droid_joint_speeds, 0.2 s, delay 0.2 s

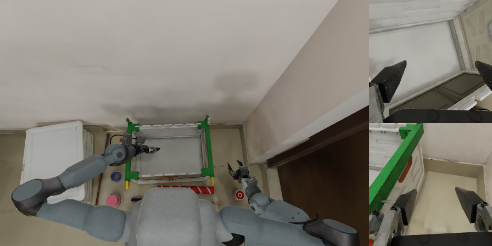R joints -22 -14 -79 127 62 25 15, 310 -333 331, 78 26 -57, 31 -95 0, 60. L joints -18 -14 77 -122 -120 27 -21, 394 144 348, 32 -50 -81, -25 -87 44, 94. Camera 65 -25 1568, 37 -1 -93, 0 -100 2

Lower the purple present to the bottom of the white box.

[0.00, 0.00, 0.00, 0.00, 0.00, 0.00, 0.00, 0.40, -0.06, 0.07, -0.04, 0.11, -0.40, 0.00, -0.25, 0.06]
